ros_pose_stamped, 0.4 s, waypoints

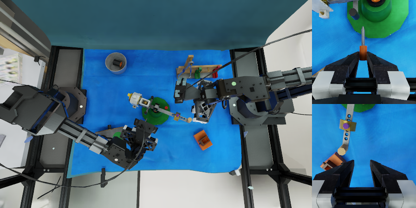R -35 -146 185, 0 11 -99, 98 -19 -2, 28. L -118 72 76, 58 -12 -80, -38 -91 -14, 12. Camera -167 21 772, 23 -2 -97, 0 -100 2
right_pose: {position: {x: -0.0353, y: -0.1463, z: 0.1847}, orientation: {x: -0.769, y: -0.636, z: -0.035, w: 0.044}}
right_gripper: {position: 0.0281}
left_pose: {position: {x: -0.1177, y: 0.0719, z: 0.0761}, orientation: {x: -0.927, y: 0.206, z: -0.313, w: 0.004}}
left_gripper: {position: 0.0121}

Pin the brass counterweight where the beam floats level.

right_pose: {position: {x: -0.0517, y: -0.1048, z: 0.1601}, orientation: {x: -0.811, y: -0.586, z: 0.012, w: 0.000}}
right_gripper: {position: 0.0279}
left_pose: {position: {x: -0.1172, y: 0.0723, z: 0.0761}, orientation: {x: -0.926, y: 0.207, z: -0.314, w: 0.004}}
left_gripper: {position: 0.0037}
